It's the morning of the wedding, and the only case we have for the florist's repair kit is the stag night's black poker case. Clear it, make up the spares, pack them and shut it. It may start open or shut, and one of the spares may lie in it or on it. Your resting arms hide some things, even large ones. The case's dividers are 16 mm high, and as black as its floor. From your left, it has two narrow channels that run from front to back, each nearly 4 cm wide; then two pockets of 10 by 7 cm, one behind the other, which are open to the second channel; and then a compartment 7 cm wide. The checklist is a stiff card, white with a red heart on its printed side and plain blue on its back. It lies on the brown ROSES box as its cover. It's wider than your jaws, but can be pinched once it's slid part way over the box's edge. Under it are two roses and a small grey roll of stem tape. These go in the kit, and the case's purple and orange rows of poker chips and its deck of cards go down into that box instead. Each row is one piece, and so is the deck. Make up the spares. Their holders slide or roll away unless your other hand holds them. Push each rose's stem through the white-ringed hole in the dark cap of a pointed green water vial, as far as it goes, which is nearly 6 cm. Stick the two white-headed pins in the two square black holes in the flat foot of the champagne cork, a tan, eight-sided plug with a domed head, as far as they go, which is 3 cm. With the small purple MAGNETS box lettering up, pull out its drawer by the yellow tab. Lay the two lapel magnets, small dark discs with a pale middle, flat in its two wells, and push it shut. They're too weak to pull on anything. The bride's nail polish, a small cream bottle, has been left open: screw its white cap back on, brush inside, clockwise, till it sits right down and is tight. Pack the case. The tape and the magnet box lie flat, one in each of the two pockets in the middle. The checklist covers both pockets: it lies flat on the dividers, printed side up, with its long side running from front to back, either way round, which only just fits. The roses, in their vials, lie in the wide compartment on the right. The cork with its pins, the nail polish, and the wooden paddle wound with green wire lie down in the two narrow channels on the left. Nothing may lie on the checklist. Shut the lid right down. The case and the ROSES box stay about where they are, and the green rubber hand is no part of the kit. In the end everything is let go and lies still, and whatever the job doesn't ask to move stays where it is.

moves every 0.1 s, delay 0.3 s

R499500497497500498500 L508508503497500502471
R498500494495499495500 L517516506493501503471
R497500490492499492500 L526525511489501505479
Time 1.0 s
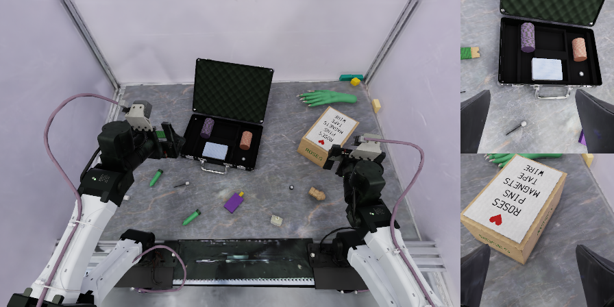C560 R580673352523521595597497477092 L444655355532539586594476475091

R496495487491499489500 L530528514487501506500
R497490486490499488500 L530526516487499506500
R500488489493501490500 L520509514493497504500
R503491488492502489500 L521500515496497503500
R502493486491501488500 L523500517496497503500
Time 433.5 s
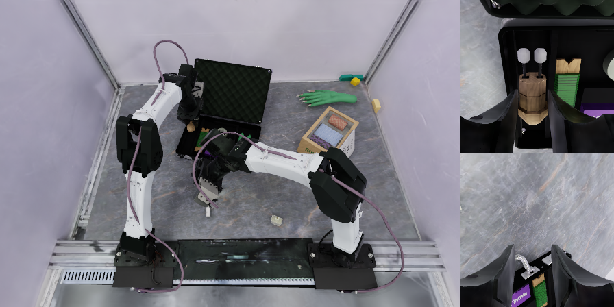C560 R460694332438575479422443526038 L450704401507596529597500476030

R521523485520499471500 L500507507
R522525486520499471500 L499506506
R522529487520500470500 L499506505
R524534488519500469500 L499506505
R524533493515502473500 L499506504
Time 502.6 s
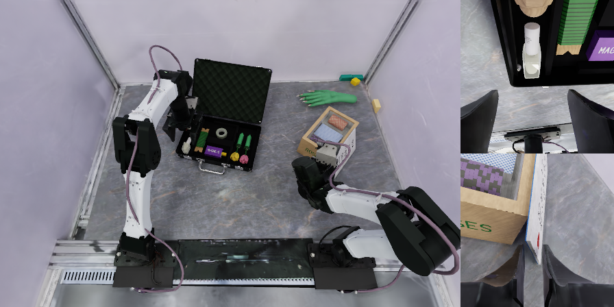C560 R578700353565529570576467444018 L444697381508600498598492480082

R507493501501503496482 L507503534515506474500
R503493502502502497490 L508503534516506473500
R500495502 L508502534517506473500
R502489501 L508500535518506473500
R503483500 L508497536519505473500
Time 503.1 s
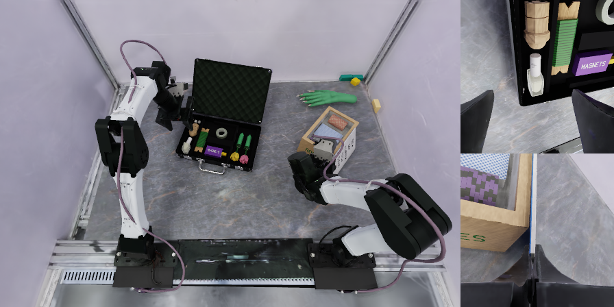C560 R580700354570527567571462441004 L442694393535592515592468478083

R505468498 L508496535519505474500
R506455497 L509498533518506475500
R506455496 L509500527515506479500
R506457495498501497497 L508502528515505478500
R507464492495500496497 L507506529514505476500
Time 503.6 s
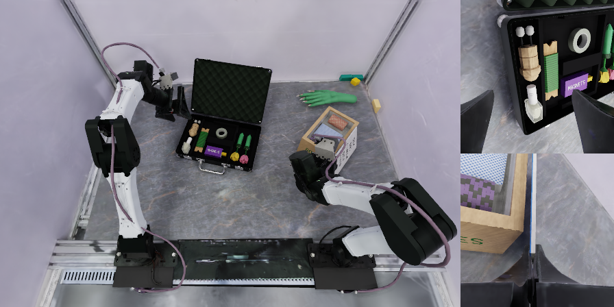C560 R580694354569526567571464440004 L442691404560574531580448471083

R507476492494500495497 L506509532515504473500
R506485492495500496497 L504511534514504472500
R504495494495500496497 L504514534514504471500
R503498496496500497497 L505514532513504472500
R502496498498500498497 L506515523511504478500
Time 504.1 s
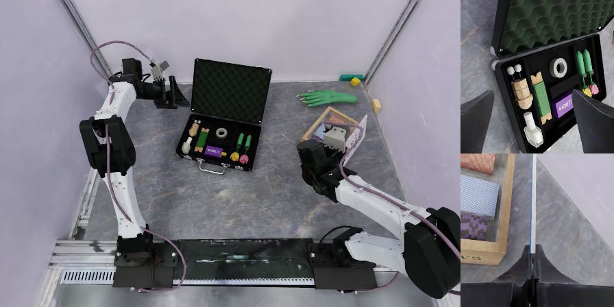C560 R582680353570525567571466439004 L442684414576550543565437458083

R501496499 L505512520510504481500
R501496500 L504511517510504484500
R500496500 L502512516509504485500
R500497500 L500518512507504487500
R501498500 L499521509505503489500
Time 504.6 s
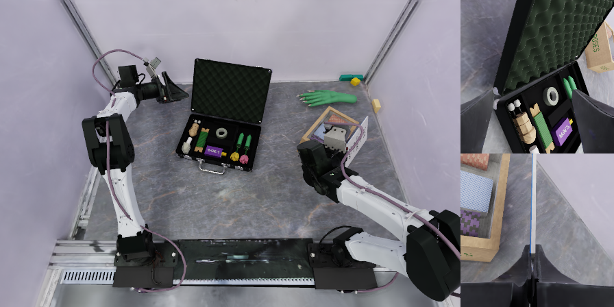C560 R582680352570526567571461441004 L443682424585523548548428449083

L499522507504503491500
L499522506504502491500
L499522507504502491500
L499523506503502492500
L499525503502501495500
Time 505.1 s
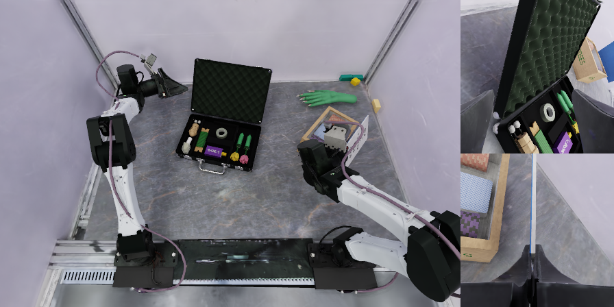C560 R582680352570526567571461441004 L444680429588508548538427443083

L499523501502501497500
L498519500
L498521500
L498524500
L498524500
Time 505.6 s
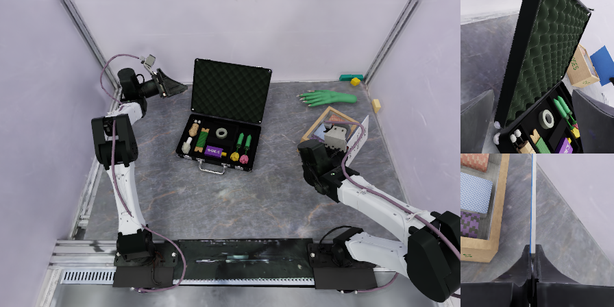C560 R582680352570526567571461441004 L444680430588501547532426441083

L499520500
L500511499
L500502499
L500498499
L500498500
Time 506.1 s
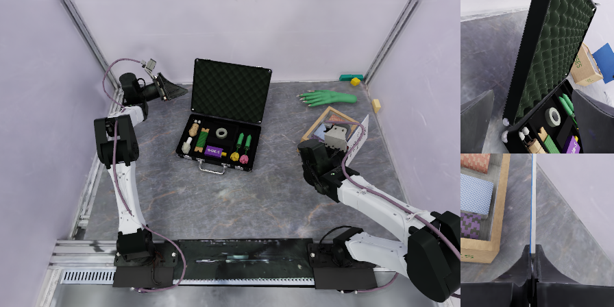C560 R582679352570525567571462440004 L443686430588500547532426441083

L500498500
L500497500
L500497500
L500497500
L500497500
L500497500
L500498500
L500498500
L500498500
L500498500
L500498500
L500498500
L500498500
L500498500
R497498501497500498497 L500497500
R495495503495500496497 L500497500
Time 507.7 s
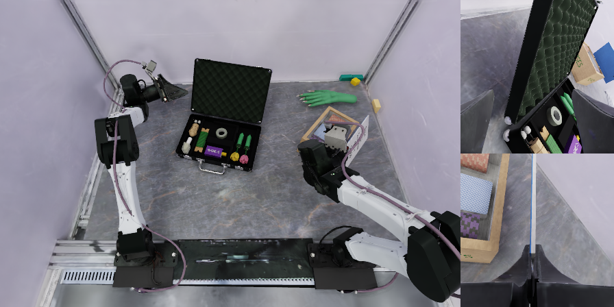C560 R582680352570525567571462440004 L443687430588500547532426440083

R490490506489499491497 L500497500
R485484511486498488497 L500497500
R481480514483497485497 L500497500
R480480512480497483497 L500497500
R482485509478497481497 L500497500
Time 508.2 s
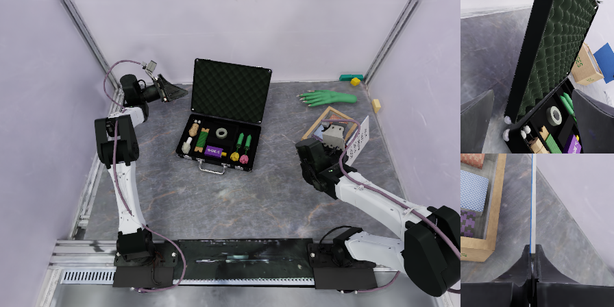C560 R581678354572526564567453443004 L443687430588500547532426441083

R483488507477497481497 L500497500
R484493506477497480497 L500498500
R484494506477497480497 L500498500
R484494507478497480497 L500498500
R483494507479497481497 L500498500
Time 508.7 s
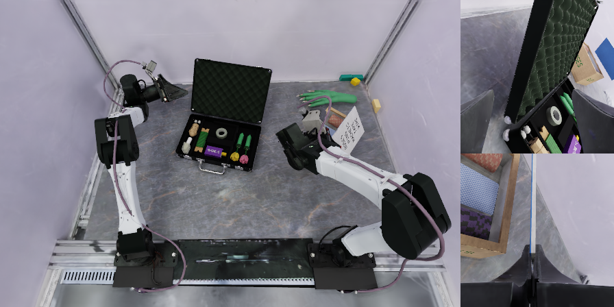C560 R574674359575527561558429461004 L443687430588500547532426441083

R483493507479497481497 L500498500
R483492507480497481497 L500498500
R483493507480497481497 L500498500
R483493507479497480497
R485497505482497482497
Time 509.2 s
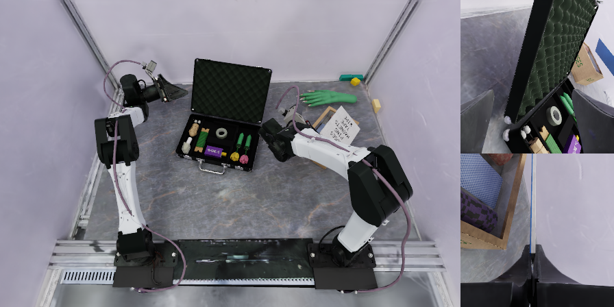C560 R567675364578526556541410484004 L443687430588500547532426441083

R488500503485497484497
R491502501488497487497
R492500501491498490497
R492498502494498493497
R492498502495498494497
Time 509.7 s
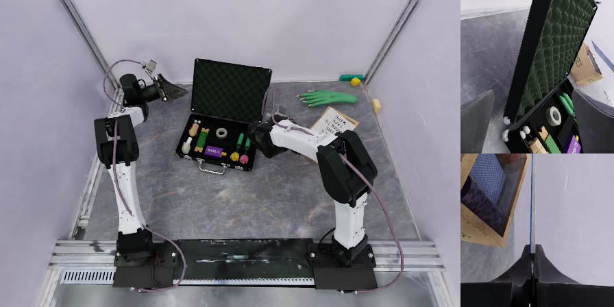C560 R563678367582523553524403506004 L443686430588500547532426440083

R492500502495498494497
R491501503495498494497
R491501503496498494497
R493499501497498496497
R494496500499498497497
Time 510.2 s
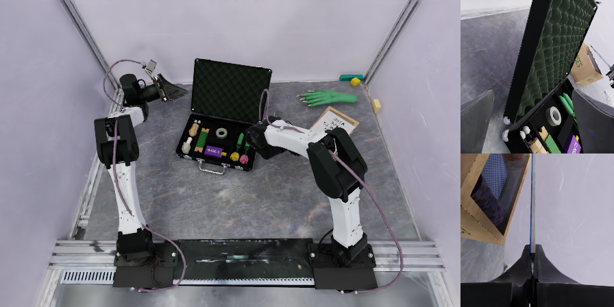C560 R562680368583522551518403513004 L443686430588500547532426440083

R494494500
R494494500
R494494500
R494494500
R495495501
R497497501
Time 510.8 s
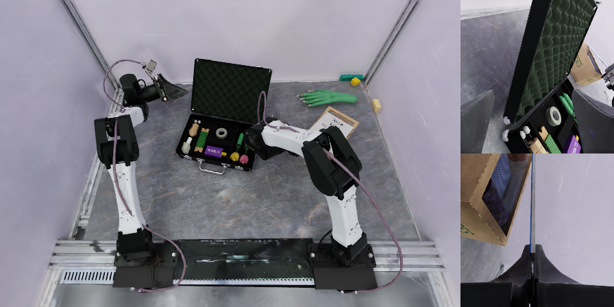C560 R561681368583522551515402516004 L443686430588500547532426440083

hold
hold
hold
hold
hold
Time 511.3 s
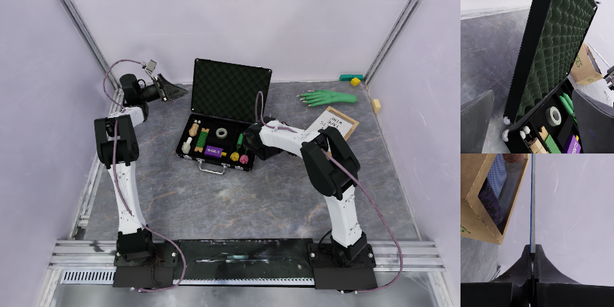C560 R560679368583520553513402516004 L443686430588500547532426440083

hold
R500505500
R499510499
R499514499
R499517498
R498515500500500501540
R497513500500500501540
R498517500500500500540
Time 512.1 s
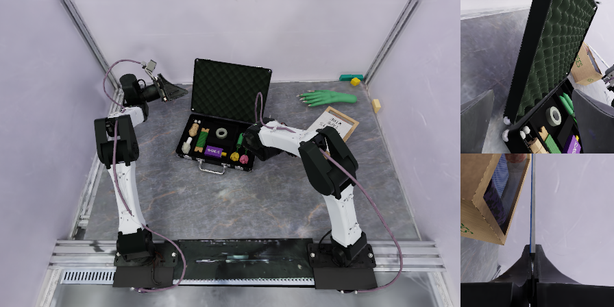C560 R560681368583520552513402516004 L443686430588500547532426440083

R498521500500500500509
R499522500500500501505
R499521499
R501515497501496502500
R503511495501492502500
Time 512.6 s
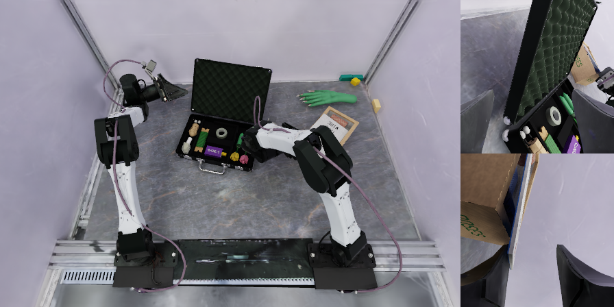C560 R559686369583520552512402517049 L443686430588500547532426440083

R506507492501485503500
R503496495505479507500
R499488501509474510500
R495489507510473510500
R495494506508475507500
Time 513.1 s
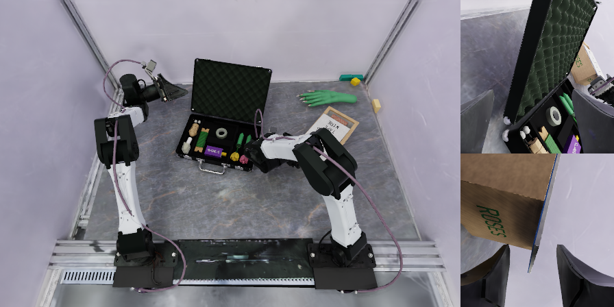C560 R563693364578521558510403522049 L443686430588500547532426440083

R496495504506473506500
R495492504507471508500
R493488506508471510500
R491486507508472510500
R489485509508474510500
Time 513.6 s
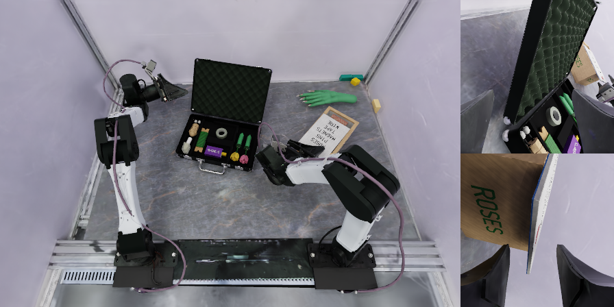C560 R566693362566522572509403521049 L443686430588500547532426440083

R487485513508481508500
R488488512507486507500
R490491510505490505500
R493494507504493504500
R495496505503494504500
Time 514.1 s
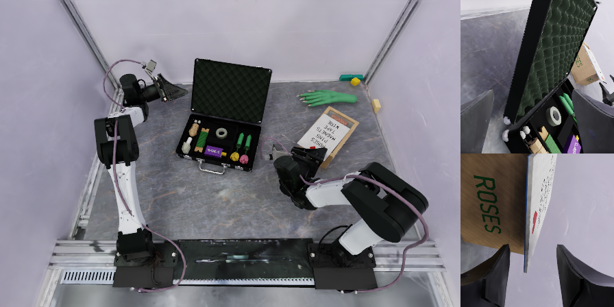C560 R565691361547522586510402519049 L443686430588500547532426440083

R496497504502494504500
R497497503502495504500
R497496503502497503500
R498495503503499503500
R499497502
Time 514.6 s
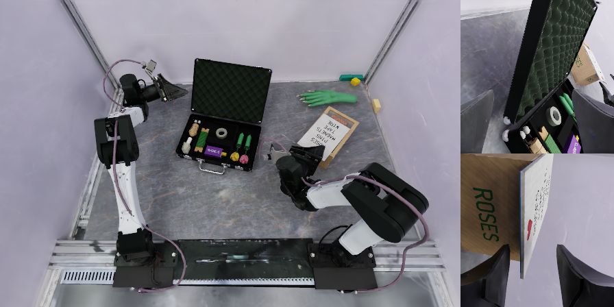C560 R564691362542522588510402519049 L443686430588500547532426440083

hold
hold
hold
hold
R500498502
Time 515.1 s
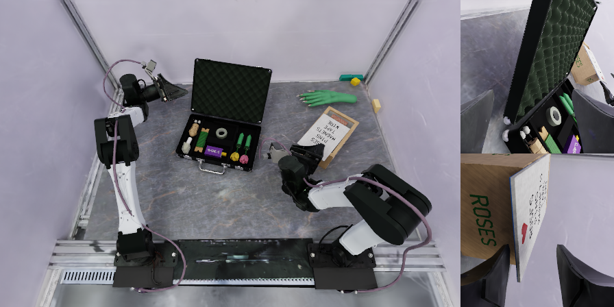C560 R563689363540521589513402517049 L443686430588500547532426440083

R500496505500502500500
R499489507500502500481
R498483509500503500481
R497481507500502500468
R498482504500502500481
R500490501499501499474
R501495500498501499487
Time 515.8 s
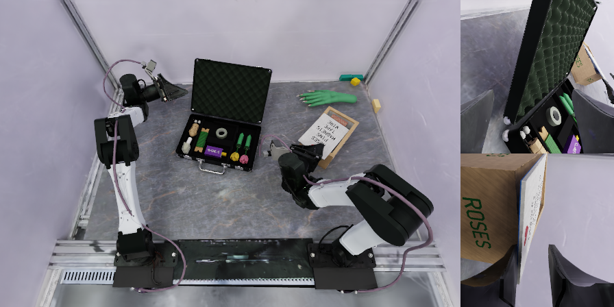C560 R563686365541520589514402516026 L443686430588500547532426440083

R500497501499501499493
R500498501
R499498502
R499498502
R499498502
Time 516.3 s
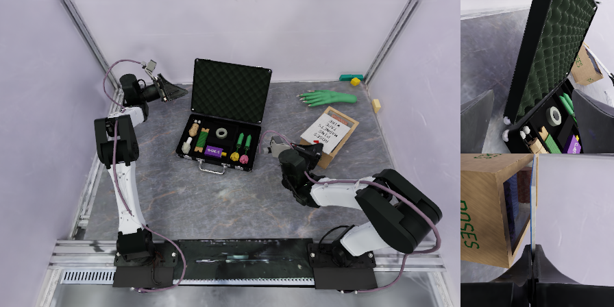C560 R563684365542520589513402516004 L443686430588500547532426440083

hold
R500491500
R501483500
R494473500
R488466499501499501497
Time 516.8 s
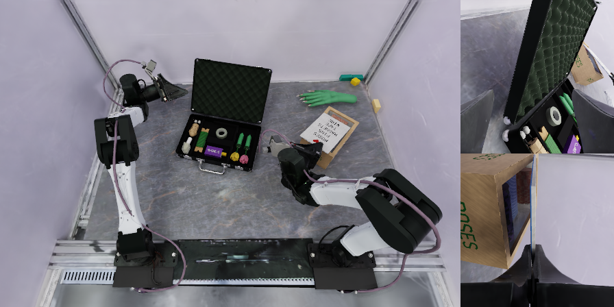C560 R563683365542521588512402518004 L443686430588500547532426440083

R474475499500497501497
R463488497498495500497
R456500496496494500497
R454506496496495499497
R456509496496495499497
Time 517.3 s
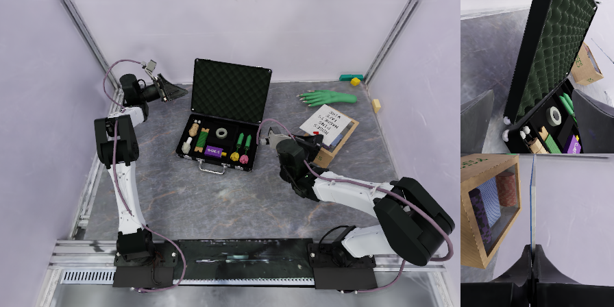C560 R557672367540520590514402516004 L443686430588500547532426440083

R455509496496495499497
R467507496498497500497
R466506496498497500497
R465506496498496500497
R456506496498495500497
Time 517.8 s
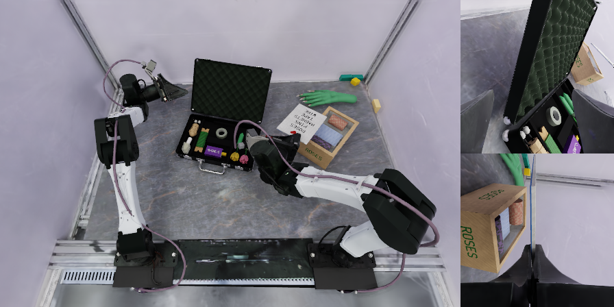C560 R538672367530524592513403521004 L443686430588500547532426440083

R464506496499496500497
R464506496499496500497
R464506497498496500497
R456505497498495500497
R463505497499495500497
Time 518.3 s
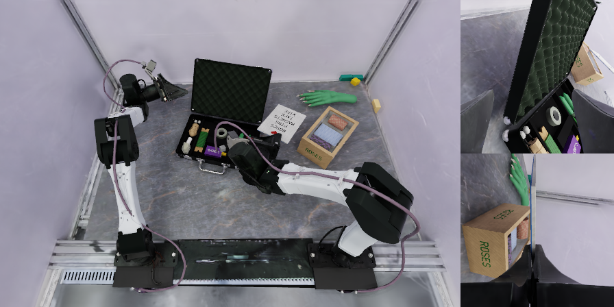C560 R524673367524526593512404524004 L443686430588500547532426440083

R464508495498495500497
R463510496498494499497
R453509497497493500497
R461509496498494500497
R461514495497493500497
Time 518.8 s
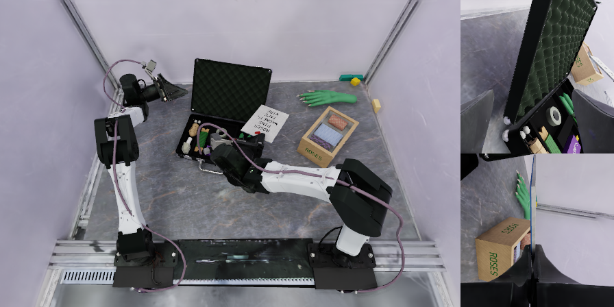C560 R510672367518528594511404526004 L443686430588500547532426440083

R461518496497493500497
R453522497496492501497
R460520496497493501497
R460522495497492501497
R460522495497492501497
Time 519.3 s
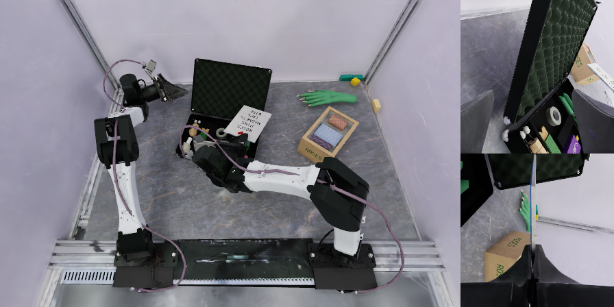C560 R495674368512529595510404528004 L443686430588500547532426440083

R456521496497491501497
R459521495497492501497
R466521495497492500497
R472519497498493500497
R476519498498494500497
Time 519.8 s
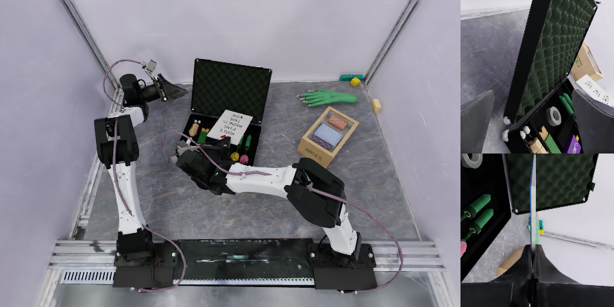C560 R482680368504531595509405531004 L443686430588500547532426440083

R478517498499495500497
R479515498499495500497
R481512497499495501497
R484512497499495501497
R487512498500496501497
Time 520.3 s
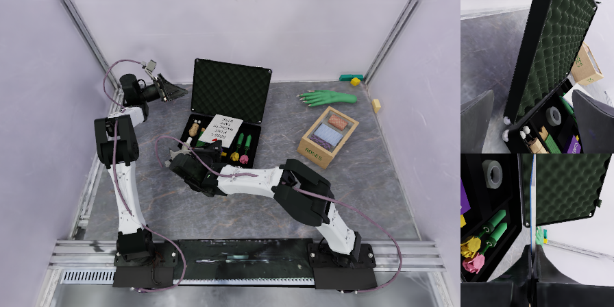C560 R476685368501533594508406533004 L443686430588500547532426440083

R489514499500496500497
R490515499500497500497
R491514498500497500497
R493513498499497499497
R493511497499497499497
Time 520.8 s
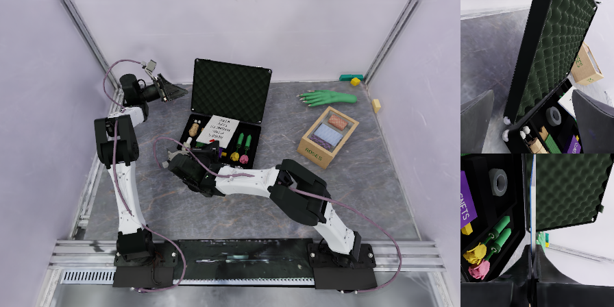C560 R474686369499533594509406533004 L443686430588500547532426440083

R494510497
R494510497
R494510497
R495510497
R496508497
R497504497
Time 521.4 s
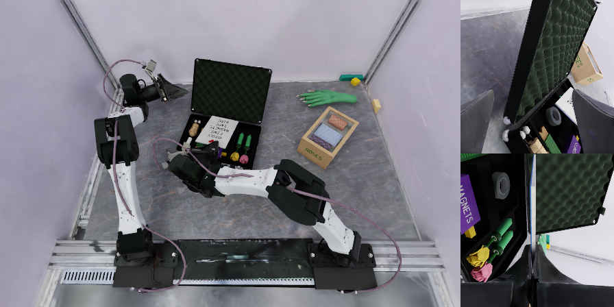C560 R473688369498534594508406534004 L443686430588500547532426440083

R499501497
R500501498
R502501500
R502501500
R502501500
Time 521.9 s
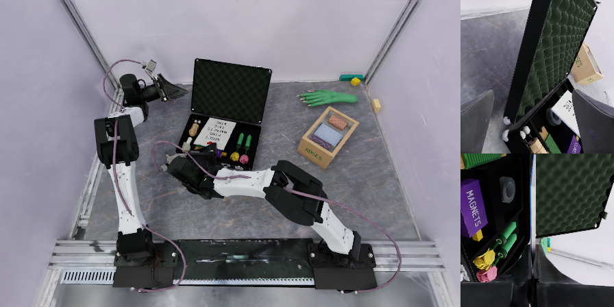C560 R472689368496534594507406534004 L443686430588500547532426440083

R502501500
R502501500
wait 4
R502499499
R504499498501499501497
R505499497
R506495496501498502497
R501488499502498504497
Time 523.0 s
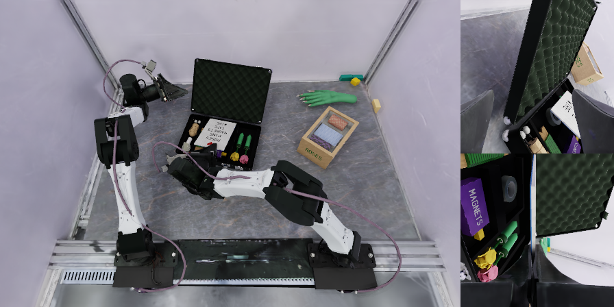C560 R473691368497534594506406535004 L443686430588500547532426440083

R498485502502498505497
R497483506502499506497
R497484509502499506497
R499487510502500506497
R499490510502499505497
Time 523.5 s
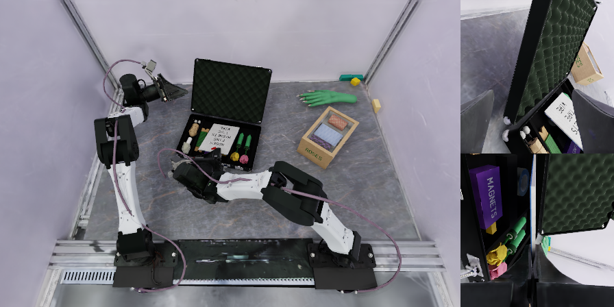C560 R475696367497536593502407536004 L443686430588500547532426440083

R501491510502500504497
R502494510502500503497
R502496510501500503497
R501497509501500503497
R501499508
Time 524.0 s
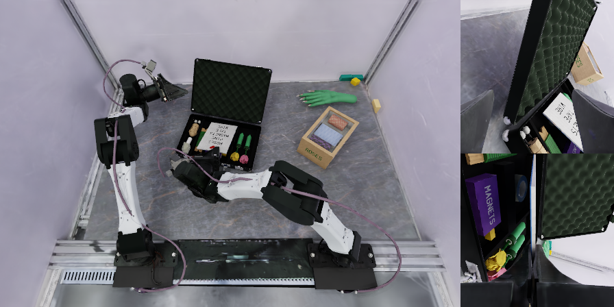C560 R474695369495534594504406535004 L443686430588500547532426440083

R502500508
R501500506
R502501505
R501500505
R501500505
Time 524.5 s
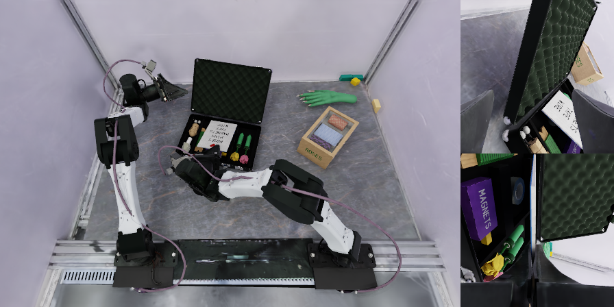C560 R474695370494534594506406534004 L443686430588500547532426440083

R502500505
R502500505
R502500504
R501501502
hold
hold
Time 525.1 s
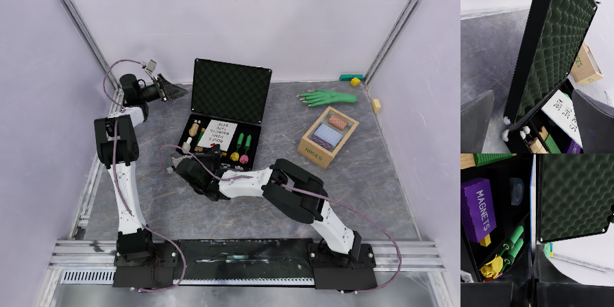C560 R475695371494533594507406534004 L443686430588500547532426440083

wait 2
R499503499
R499505499
R499507499
R500508498
R500506499500500500540
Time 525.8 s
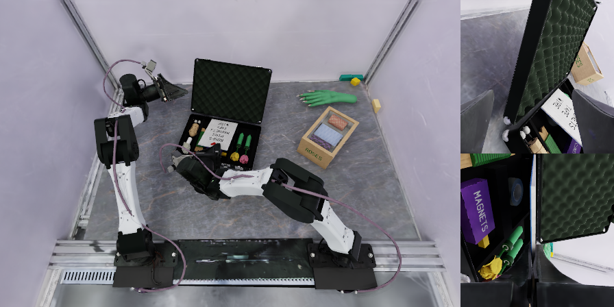C560 R475695371494533594507406534004 L443686430588500547532426440083

R499503499500500500540
R499501499500500500540
R499500499500500500509
R499500499500500500505
hold
